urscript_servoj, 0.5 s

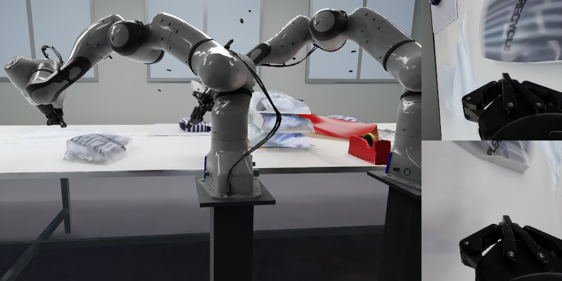R joints 44 49 15 -87 10 173 122, 475 406 121, 23 59 -77, 95 2 30, 0. L joints 59 60 9 -57 -56 111 2, 496 947 129, 64 -22 -73, -75 2 -66, 0. Camera -928 453 323, 98 -10 -19, -10 -99 0
servoj([0.7691, 0.8606, 0.2543, -1.5253, 0.1822, 3.0266, 2.1281]) # right
rq_move(255) # right
servoj([1.0221, 1.0398, 0.1634, -0.9932, -0.9709, 1.9424, 0.0265]) # left
rq_move(255) # left

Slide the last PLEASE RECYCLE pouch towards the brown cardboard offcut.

servoj([0.7866, 0.8594, 0.2297, -1.5213, 0.1671, 3.0186, 2.1342]) # right
servoj([1.0189, 1.0266, 0.1773, -1.0092, -0.9566, 1.9435, 0.0109]) # left
